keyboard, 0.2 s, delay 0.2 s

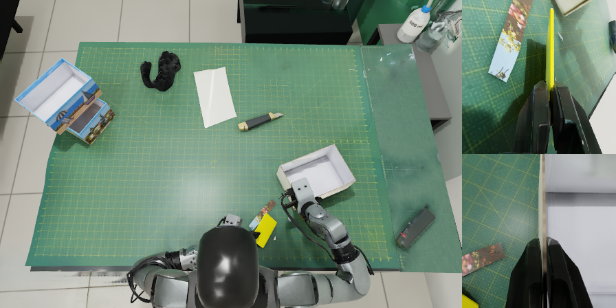R 208 946 241, -26 72 64, 92 -1 38, 2. L 92 987 116, 80 46 38, 59 -73 -35, 3. Camera 1027, 1 93 37, 100 -1 0

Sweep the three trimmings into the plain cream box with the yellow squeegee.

R> d5 s41 q2 x2 L> x3
